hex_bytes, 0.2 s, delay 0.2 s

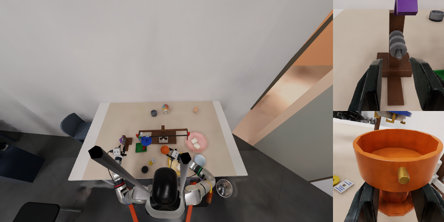R -11 963 375, -88 8 46, 43 -26 87, 32. L -357 966 415, -1 20 98, 100 -1 1, 31. Camera 1077, 0 78 63, 100 0 0

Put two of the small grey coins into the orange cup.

800800800800800800FFF81880C8A18148087F99D7
